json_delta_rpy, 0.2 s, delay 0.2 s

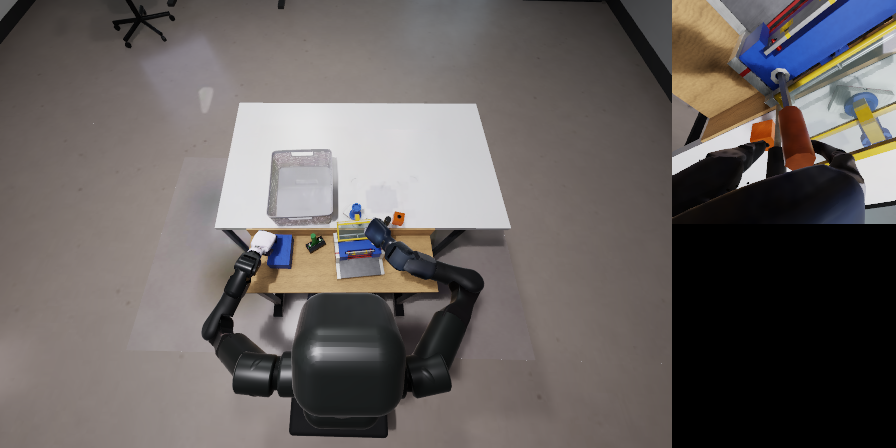R 460 -152 150, 38 -25 -89, 54 84 0, 39, tips -18 92 167, -19 149 180, -22 93 113, -40 97 114, -58 100 109. L 444 279 25, 3 1 -100, 95 -30 2, 28, tips -11 109 156, -12 162 164, 3 107 105, 22 112 108, 41 115 108. Camera 80 18 1116, 40 -1 -92, 0 -100 1

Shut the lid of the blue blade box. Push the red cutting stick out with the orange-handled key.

{"right": {"position": {"x": -4.2, "y": 2.4, "z": -0.9}, "rotation": {"roll": -1.9, "pitch": -1.6, "yaw": 0.2}, "grip": 0.59}, "left": {"position": {"x": -2.5, "y": -26.7, "z": -2.1}, "rotation": {"roll": -1.2, "pitch": -0.3, "yaw": 0.7}, "grip": 0.44}}
